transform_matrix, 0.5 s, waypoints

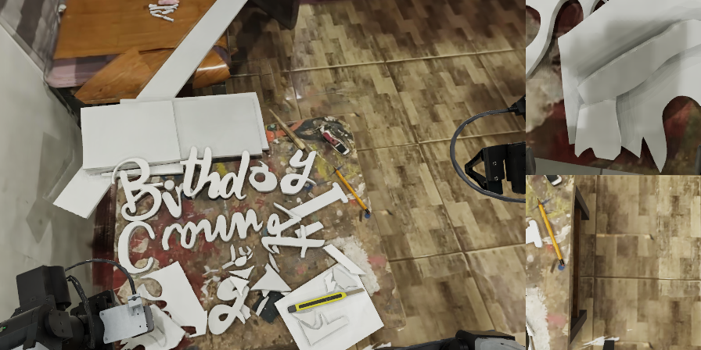R 277 -352 312, 48 1 -88, 0 -100 -1, 98. L 165 313 66, 6 -21 -98, -98 -18 -2, 79. Camera 91 54 800, 43 -7 -90, -17 -99 0
right matrix: 0.878 0.001 0.479 0.277 -0.006 -1.000 0.014 -0.352 0.479 -0.015 -0.878 0.312; gripper: 0.098
left matrix: 0.173 -0.983 0.062 0.165 -0.961 -0.182 -0.210 0.313 0.218 -0.023 -0.976 0.066; gripper: 0.079

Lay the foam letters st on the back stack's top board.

right matrix: 0.878 0.001 0.480 0.277 -0.006 -1.000 0.014 -0.352 0.480 -0.015 -0.877 0.312
left matrix: 0.098 -0.993 0.059 0.196 -0.946 -0.112 -0.306 0.243 0.310 -0.025 -0.950 0.095; gripper: 0.062
